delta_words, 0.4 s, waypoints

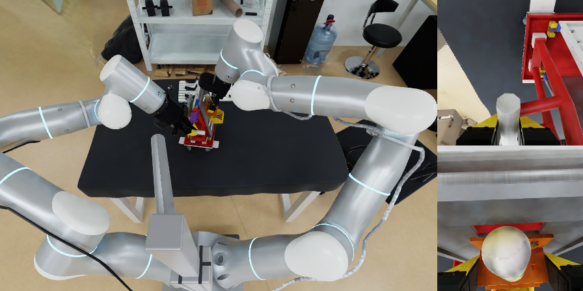R -17 759 699, -32 95 5, 13 -1 99, 60. L -83 765 563, 64 77 -8, 13 0 99, 16. Camera 965, 1 84 55, 100 -2 0

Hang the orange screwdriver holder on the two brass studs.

R right 6 down 8 near 4 tipnear 1 ccw 1 tipright 1 close 42 L right 0 tipaway 0 close 16
